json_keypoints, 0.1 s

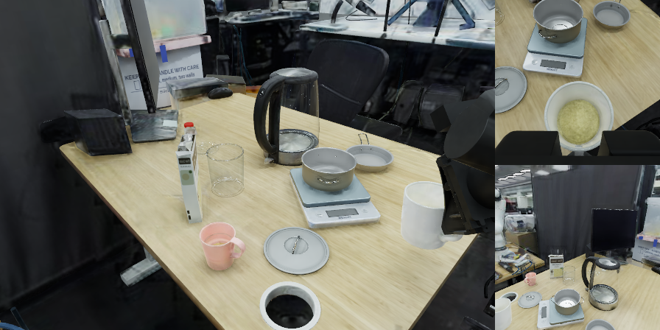R 283 95 128, 59 -39 -71, -51 -86 6, 7. Camera 207 536 443, 66 -57 -50, -67 -74 -4
{"arm": {"points": [212.8, 142.2, 212.7, 290.0, 106.7, 127.0, 276.4, 83.5, 128.6]}}

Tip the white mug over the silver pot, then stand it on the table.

{"arm": {"points": [224.0, 141.7, 247.7, 303.3, 105.5, 164.7, 293.3, 88.2, 165.1]}}
